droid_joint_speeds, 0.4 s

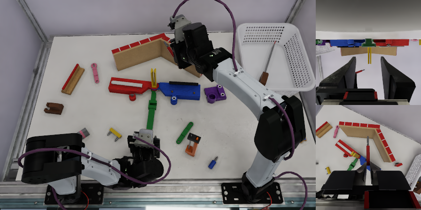R joints 30 99 87 -23 1 0, 427 -59 211, 72 40 -56, 49 -87 1, 10. L joints -83 94 24 32 -72 -36, 189 51 53, 98 -12 -18, 12 99 1, 54. Camera -177 -14 929, 50 3 -87, 0 -100 -3

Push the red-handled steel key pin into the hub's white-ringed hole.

[0.24, -0.29, -0.44, 0.02, 0.11, 0.11, 1.00, 0.01, 0.00, -0.01, 0.03, 0.01, 0.03, 0.39]
